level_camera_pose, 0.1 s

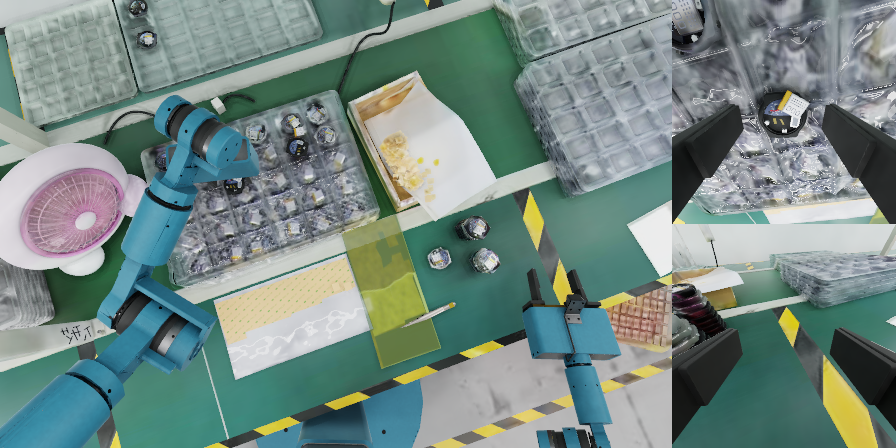R 429 796 30, 2 38 93, 100 2 -2, 72. L -217 804 233, 0 100 0, 99 0 12, 66. Camera 873, 0 99 17, 100 0 0
R607699258502538593600502498072 L446701308500600500599500512066

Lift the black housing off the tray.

L446702308500600499599500512066
